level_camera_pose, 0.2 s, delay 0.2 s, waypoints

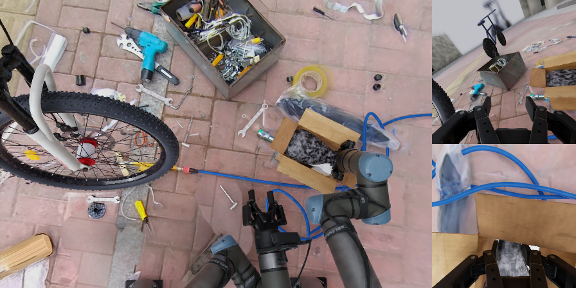R 432 1093 85, 6 99 13, -33 14 -93, 45. L 135 930 -30, -9 30 95, 88 47 -7, 65. Camera 1199, 0 99 13, 100 0 0
R608773271506599513467514407045 L534732243491530595588547493065

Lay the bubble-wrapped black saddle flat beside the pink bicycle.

R608767271518598506469512406005 L534733243491531595588546493065
